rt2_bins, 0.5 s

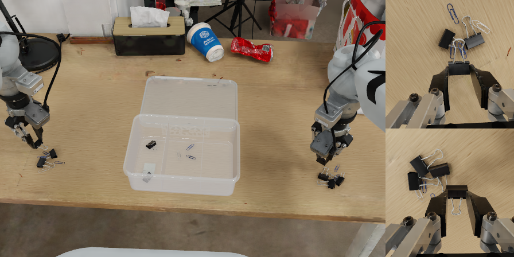R 637 -331 50, 6 -7 -100, 63 78 -1, 23. L 655 399 50, -1 0 -100, -89 46 1, 23. Camera 8 -15 865, 66 1 -75, 4 -100 1

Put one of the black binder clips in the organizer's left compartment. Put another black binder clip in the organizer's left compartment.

0 128 130 130 129 127 128 255 128 128 130 128 128 128 255
